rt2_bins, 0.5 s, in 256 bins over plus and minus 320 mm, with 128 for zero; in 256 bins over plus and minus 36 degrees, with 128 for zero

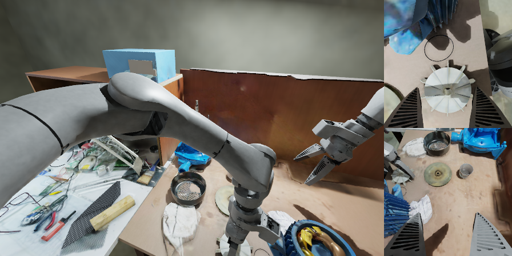R 492 -421 203, 11 40 -91, 96 -27 0, 119. L 308 -130 27, 0 0 -100, -86 51 0, 120. Base. Camera 44 22 651, 87 -1 -50, -1 -100 0

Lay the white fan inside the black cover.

0 128 128 128 128 128 128 0 128 128 128 128 128 128 0 128 128 127
